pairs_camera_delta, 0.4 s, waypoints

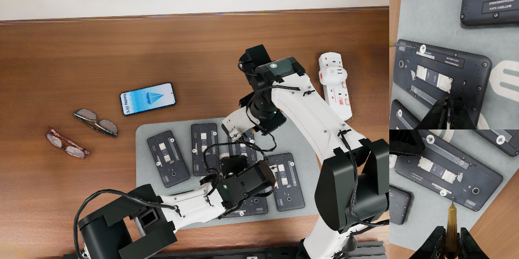R 159 -14 841, 2 35 94, -54 -78 31, 10. L 126 91 884, 26 -30 92, 21 94 25, 0. Camera 886, -1 -34 -94

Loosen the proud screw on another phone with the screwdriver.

R: position x=+1 y=-8 z=-20 rotation rx=-0.1 ry=+0.5 rz=+2.6 grip=-10 | L: position x=-3 y=+4 z=+6 rotation rx=-1.1 ry=-0.8 rz=+0.2
